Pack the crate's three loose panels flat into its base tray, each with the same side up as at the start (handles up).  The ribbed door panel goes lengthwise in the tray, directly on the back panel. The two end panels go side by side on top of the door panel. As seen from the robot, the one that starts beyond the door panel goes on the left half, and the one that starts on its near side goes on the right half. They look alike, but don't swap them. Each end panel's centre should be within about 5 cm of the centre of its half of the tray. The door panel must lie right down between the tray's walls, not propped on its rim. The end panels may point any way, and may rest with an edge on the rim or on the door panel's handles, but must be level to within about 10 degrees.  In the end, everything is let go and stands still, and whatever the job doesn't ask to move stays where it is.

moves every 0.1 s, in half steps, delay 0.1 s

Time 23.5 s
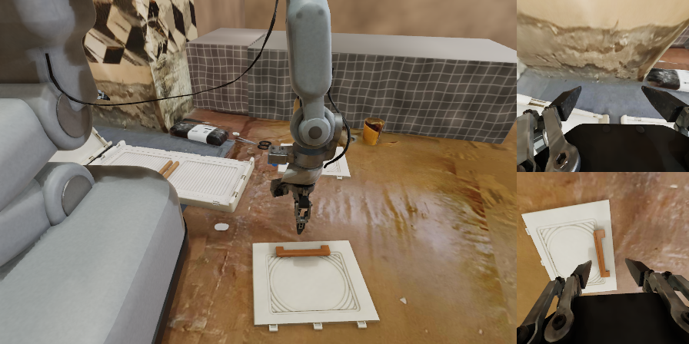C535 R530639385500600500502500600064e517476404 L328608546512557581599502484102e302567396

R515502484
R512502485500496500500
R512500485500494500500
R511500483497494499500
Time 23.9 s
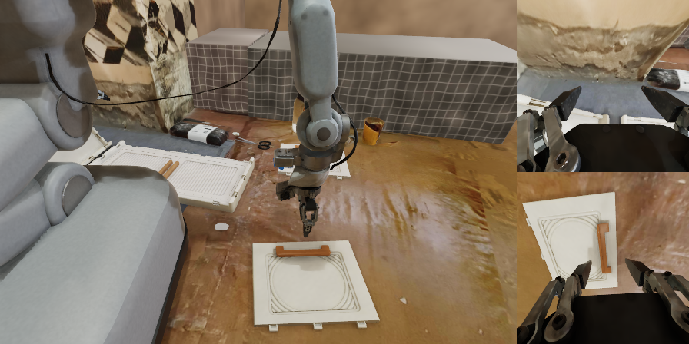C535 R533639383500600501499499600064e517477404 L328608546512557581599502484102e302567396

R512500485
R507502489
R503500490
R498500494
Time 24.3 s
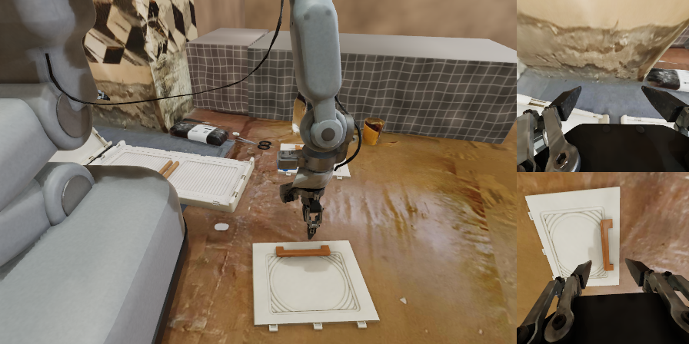C535 R535639381501600500498500600064e517477404 L328608546512557581599502484102e302567396

R498500494
R499500496
R499500496
R499500496
R498500494
R499500496
R499500496
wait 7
R500524500501498502483
R500546500501498502483
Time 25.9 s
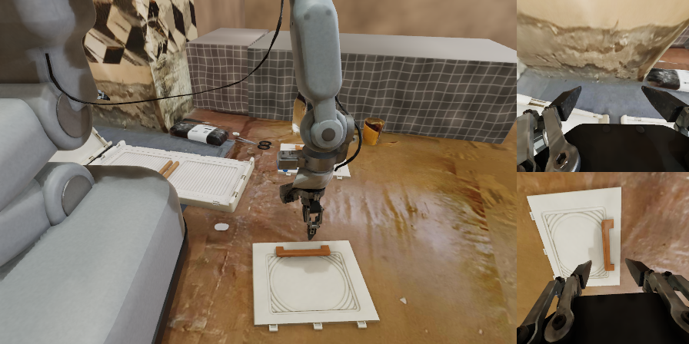C535 R534641381500600500497500600060e517480403 L328608546512557581599502484102e302567396

R502556499500500500488
R507554502
R508532504
R508528505
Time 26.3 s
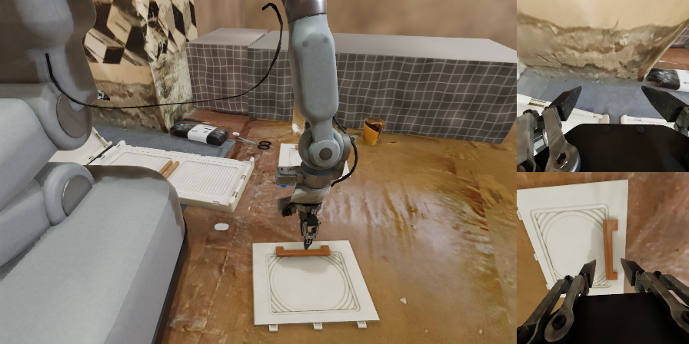C535 R533651380499600499496501600048e517489402 L328608546512557581599502484102e302567396

R510530503
R503534503
R506520504
R508516505
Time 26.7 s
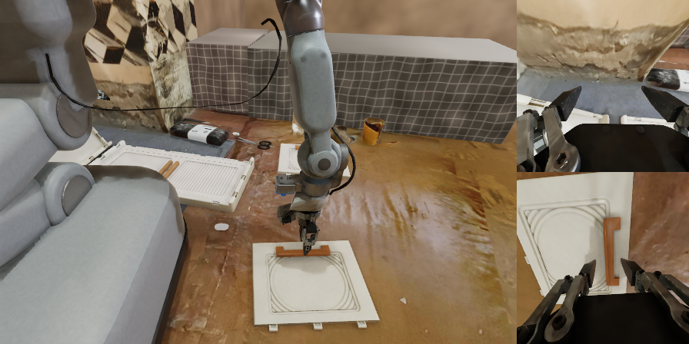C535 R533656380499600499496501600048e517494402 L328608546512557581599502484102e302567396

R506516504
R502518506
R504516505
R504514505
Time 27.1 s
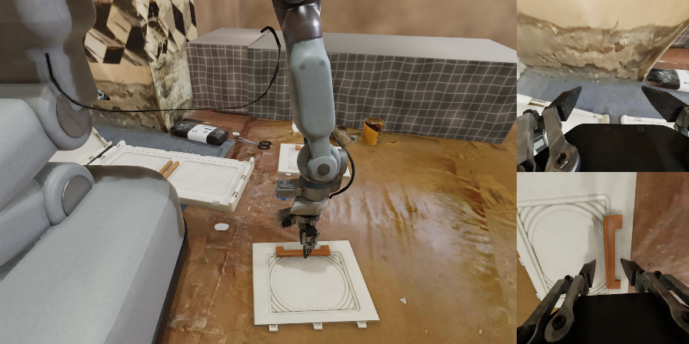C535 R534660380500600499496501600048e516497401 L328608546512557581599502484102e302567396

R504514505
R504514505
R504508505
R504502505
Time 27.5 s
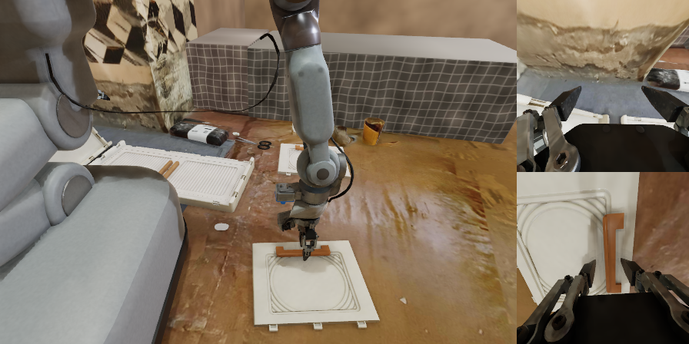C535 R534662380500600499496501600048e516500401 L328608546512557581599502484102e302567396

R504500505
R504500505
R504500505
R504500505
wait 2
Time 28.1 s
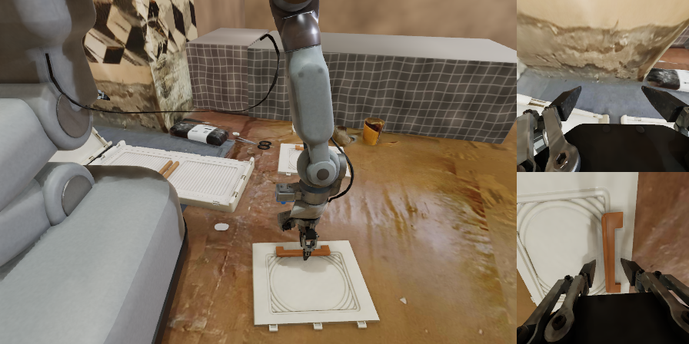C535 R534662380500600499497501600048e516500401 L328608546512557581599502484102e302567396

hold
hold
R500500500500500500460
R500500500500500500460
R500500500500500500462
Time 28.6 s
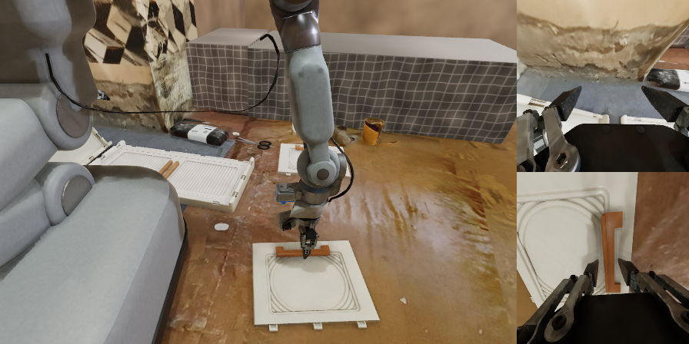C535 R534662380500600500497500600019e516500401 L328608546512557581599502484102e302567396

R500500500500500500481
R500500500500500500481
R500500500500500500481
R499472498
R500446500
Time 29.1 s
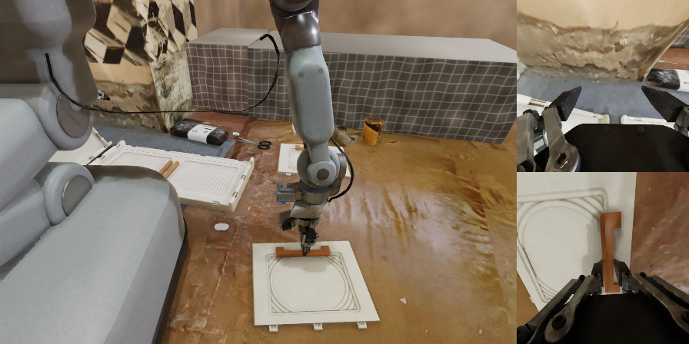C535 R534661380500600500497500600020e516496402 L328608546512557581599502484102e302567396

R503410497
R494390496
R492430495
R487480494
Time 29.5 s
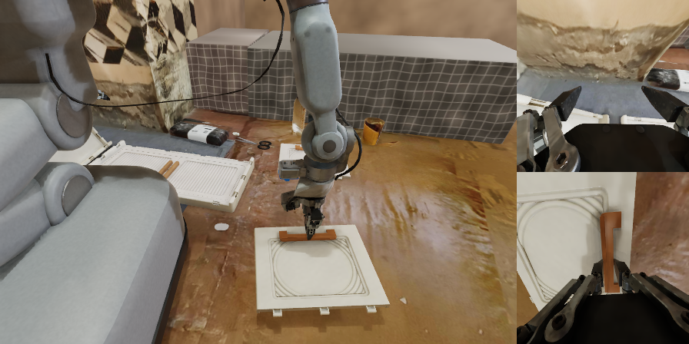C535 R536643381501600500497500600020e518483403 L328608546512557581599502484102e302567396

R486502497
R497500497
hold
hold
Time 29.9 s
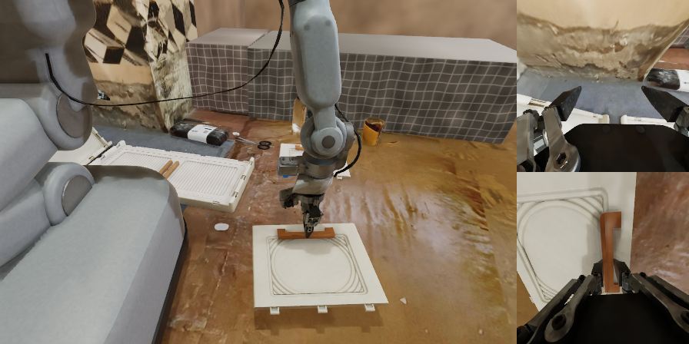C535 R534643381500600500497500600020e517481403 L328608546512557581599502484102e302567396

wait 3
R501500525500512500490
R501498555500522500490
R502498580502526499490
R502498580502526499490
R501500577503526501490
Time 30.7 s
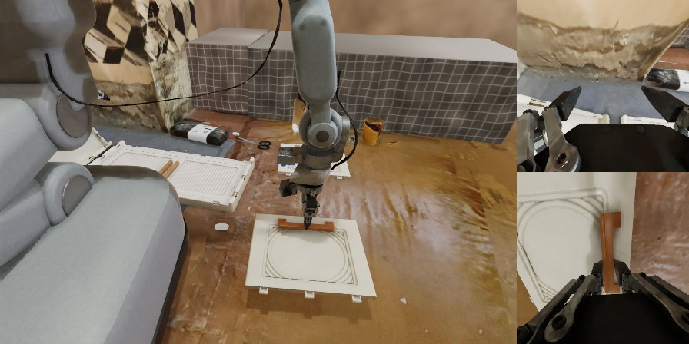C535 R535643392500600499515501599020e517479403 L328608546512557581599502484102e302567396

R501500577503526501490
R502498576502526499490
R505496577502526499490
R503496578503526501490
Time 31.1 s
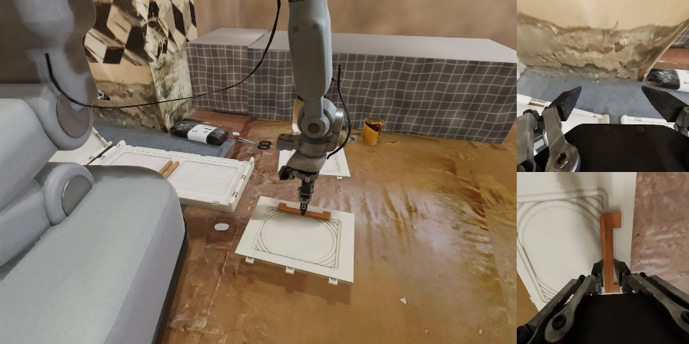C535 R535643405500600499534501594020e517479403 L328608546512557581599502484102e302567396

R505498577502526499490
R505500577502526499490
R499500579503526501490
R499498577502526499490
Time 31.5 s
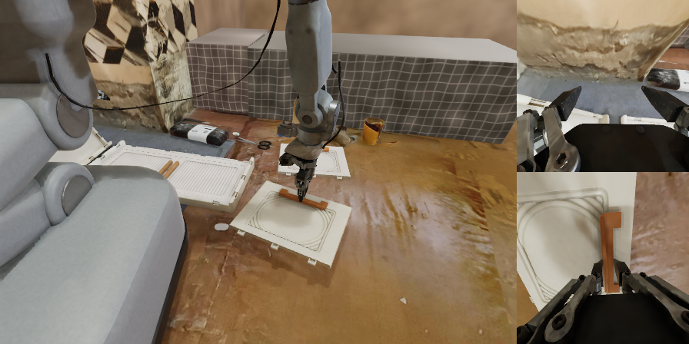C535 R535643420499600499552501586020e517480403 L328608546512557581599502484102e302567396

R497498578502528499490
R488498577503530501490
R483498576503530501490
R478498574503530501490
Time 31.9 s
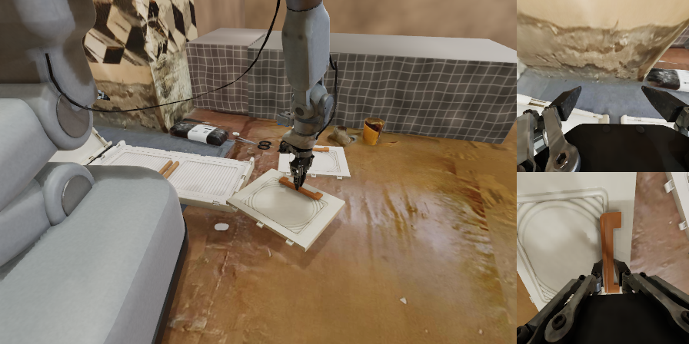C535 R534642433500600499569501573020e518483403 L328608546512557581599502484102e302567396

R472498574503530501490
R464498569501530502490
R457498567501530502490
R449498564503530501490
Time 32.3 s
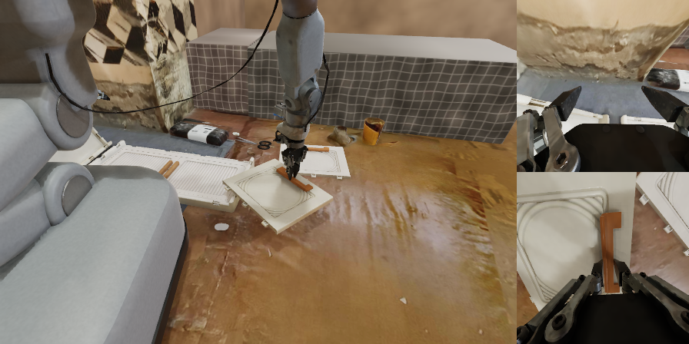C535 R528642446500600499583501555020e517487404 L328608546512557581599502484102e302567396

R445498559503530501490
R438498551501528502490
R434498548503526501490
R431498545503526501490
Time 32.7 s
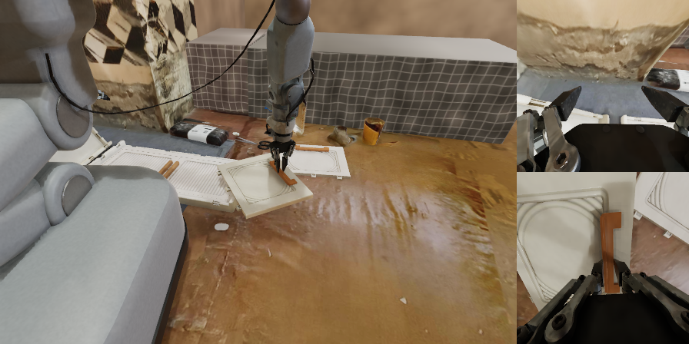C535 R518642456501600500594499535020e517491406 L328608546512557581599502484102e302567396

R428498537501524502490
R425496534501522502490
R426496530501522502490e497528497
R422498526501522504490e495528498
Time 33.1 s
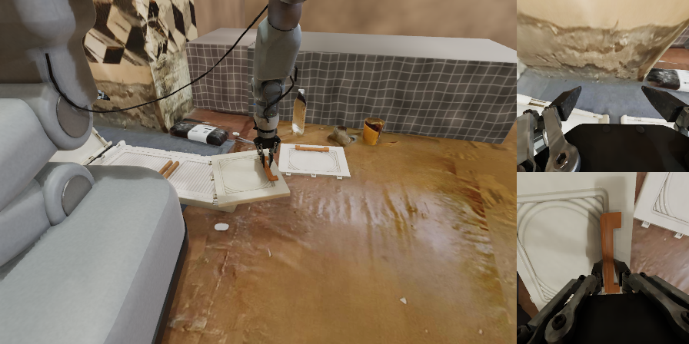C535 R505642462501600500598499518020e517496407 L328608546512557581599502484102e302567396

R421498523501522504490
R425498521501520502490
R424496526503520501490
R424496524503520501490
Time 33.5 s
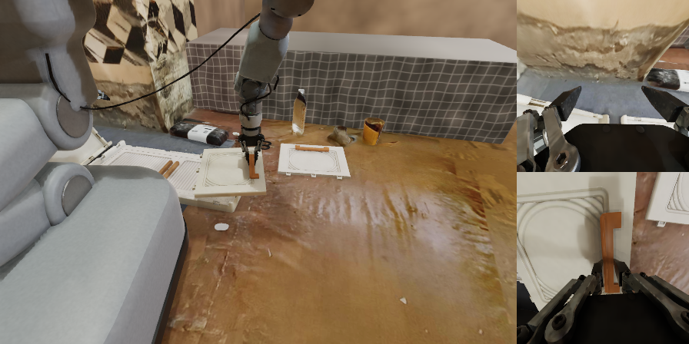C535 R491642466501600500600499501020e515502407 L328608546512557581599502484102e302567396

R422496525501522502490
R422498525501522504490
R425500528503520503490e489532523
R436514522501518502490e487536528
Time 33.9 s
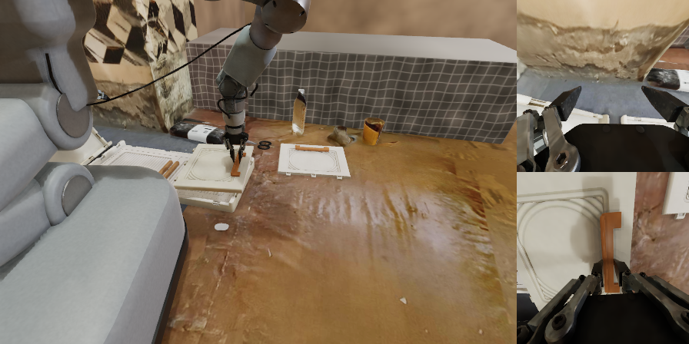C535 R477642470501600501599499484020e513509410 L328608546512557581599502484102e302567396

R445526518501514502490
R464524511501510502490
R483524506
R493526505
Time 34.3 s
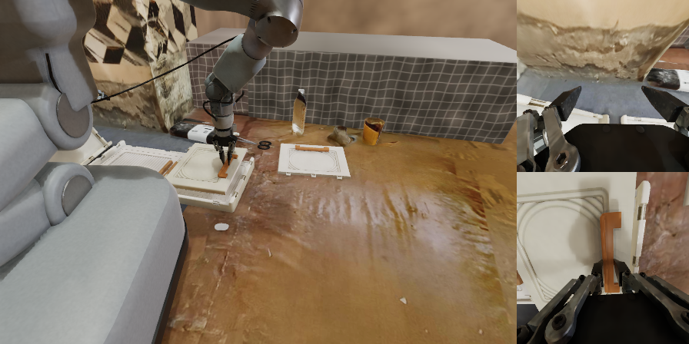C535 R469647472500600501597500477020e511515413 L328608546512557581599502484102e302567396

R494526502
R494522502e495506517
R494516502e496502518
R494512507
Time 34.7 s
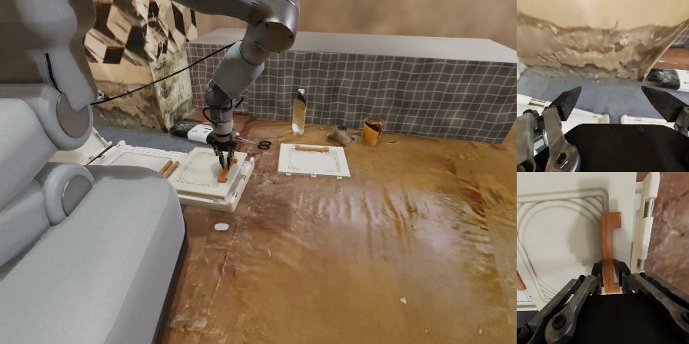C535 R469652472500600501597500477020e510518415 L328608546512557581599502484102e302567396

R494508507
R495510504
R496512506
R495510504
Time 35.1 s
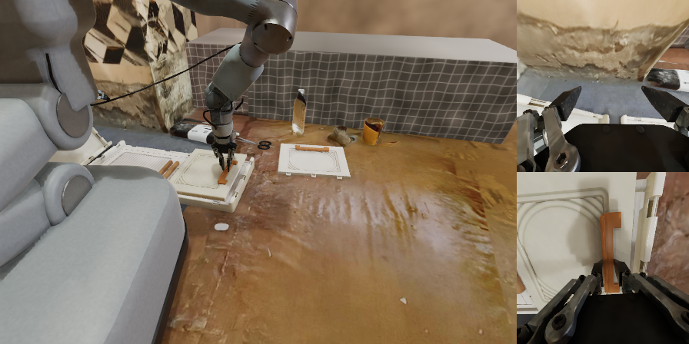C535 R469655472500600501597500477020e509519416 L328608546512557581599502484102e302567396

R494504502e500496513
Re500494513
hold
hold
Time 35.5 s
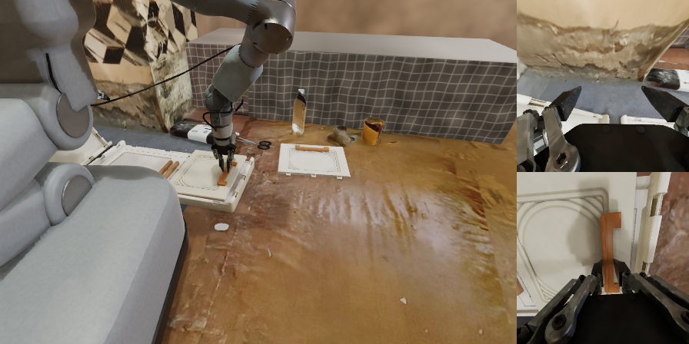C535 R468655472500600501597500477020e509519418 L328608546512557581599502484102e302567396

hold
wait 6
R500500500500502500531
R500500500500502500531
R503500501499500498526
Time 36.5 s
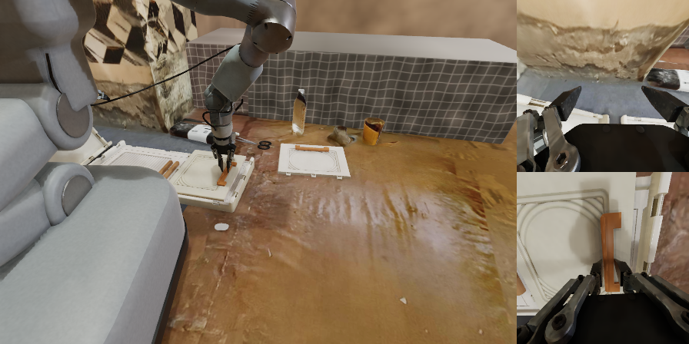C535 R468655473499600501597501476040e509519418 L328608546512557581599502484102e302567396

R504502499499500498509
hold
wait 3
R502456499500498500500
R504408500500496500500
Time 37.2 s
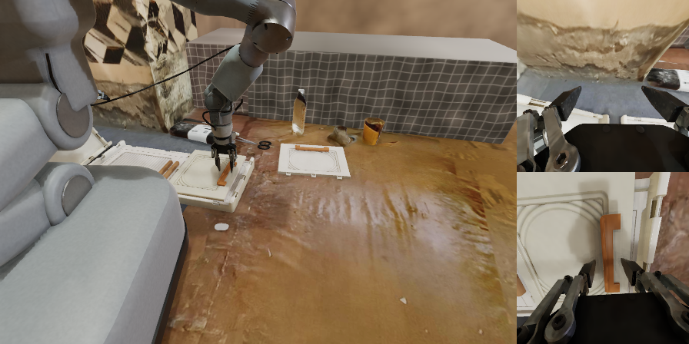C535 R468653472500600500597500476049e510517417 L328608546512557581599502484102e302567396

R516414515499480498500
R521444522497466497500
R529476521495462498500
R534494522497464497500
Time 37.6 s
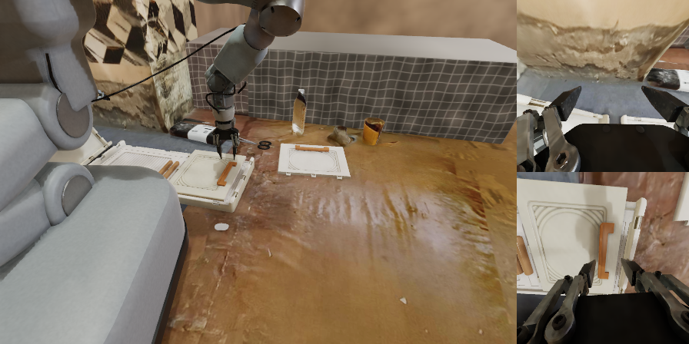C535 R472640475501600498600499497049e513508419 L328608546512557581599502484102e302567396

R539504518496464495500
R545502518495462493500
R548502521495462491500
R544504520493464492500
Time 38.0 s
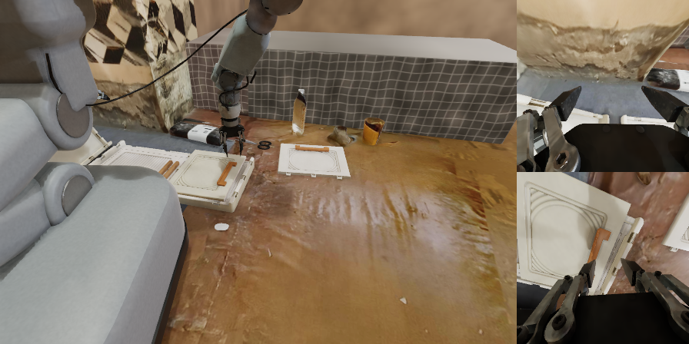C535 R479641478504600496597497523049e512499431 L328608546512557581599502484102e302567396

R544504520493462494500
R544502522495462493500
R545502518495464493500
R539504520496464495500
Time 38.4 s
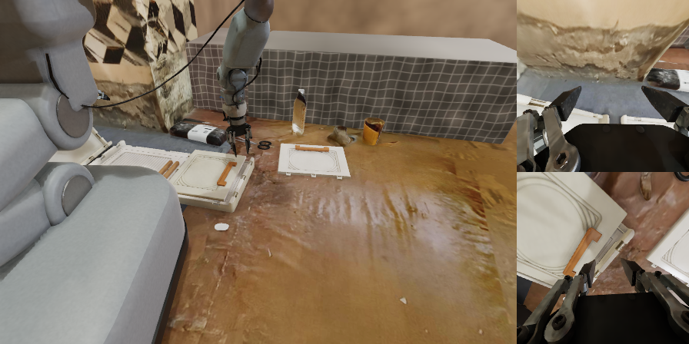C535 R486642482509599494587495550049e508493443 L328608546512557581599502484102e302567396

R540504517494464496500e479478546
R539504518494464496500e473474555
R542502523495462493500
R544504520495464493500
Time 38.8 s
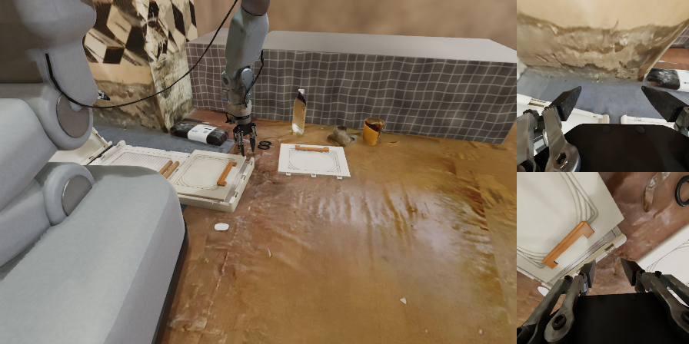C535 R493643486513599493570495572049e504489451 L328608546512557581599502484102e302567396

R539504520496464495500
R539502520496464495500e471484543
R539502520495464493500e467484544
R542502521495462493500
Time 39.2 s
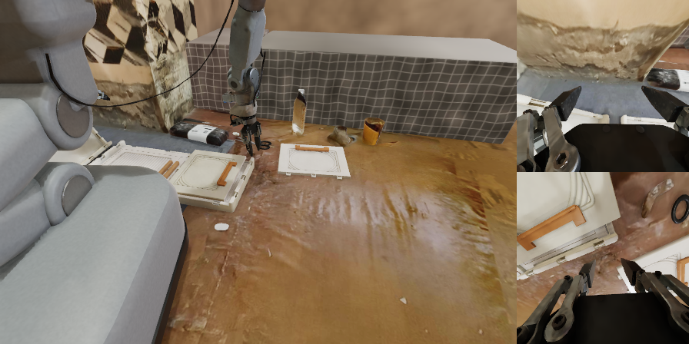C535 R500644490518598495548496588049e499487458 L328608546512557581599502484102e302567396

R543504518493464494500
R541504519493464494500
R541502523496462495500
R539502520496462495500
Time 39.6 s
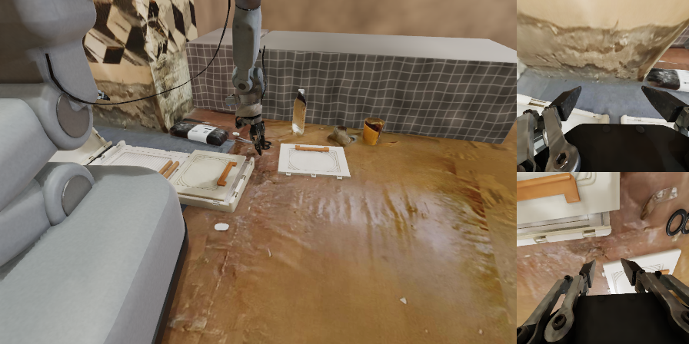C535 R507645494522598496522499598049e494487464 L328608546512557581599502484102e302567396

R540502517496464495500
R537504520494464496500
R537504518494468496500
R532502516496472495500
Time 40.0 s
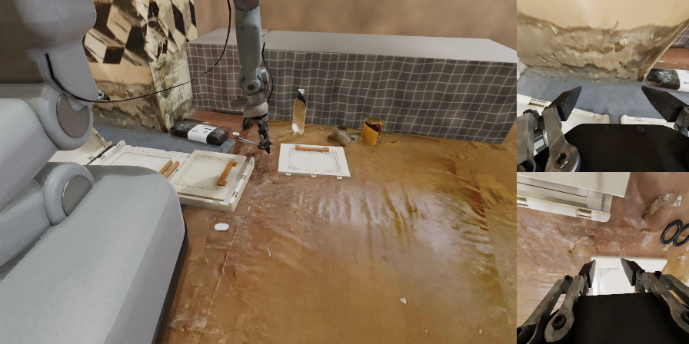C535 R514645498525597499496502600049e491487467 L328608546512557581599502484102e302567396

R527502509498476494500
R515502505499486498500e503506497
R512502504497490499500e505506496
R515502505497488499500
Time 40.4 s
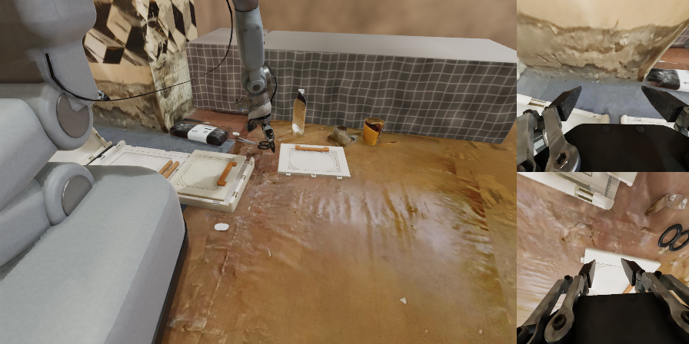C535 R518646500527596500484504599049e490488468 L328608546512557581599502484102e302567396

R514502510499486498500
R516502509499486498500
R515502507499486498500
R512500504499490498500
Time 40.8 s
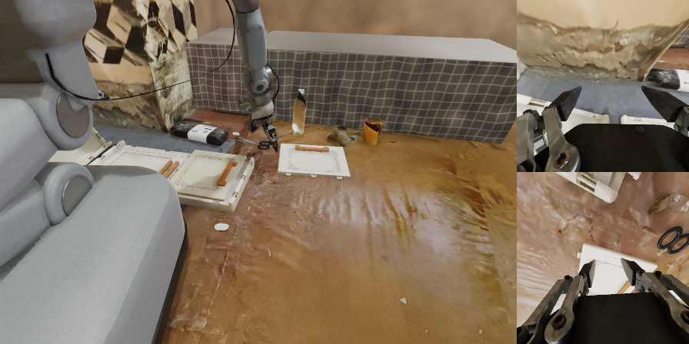C535 R520646501527596503474505596049e490489468 L328608546512557581599502484102e302567396

R504500500
hold
hold
hold
R509522501500500500540
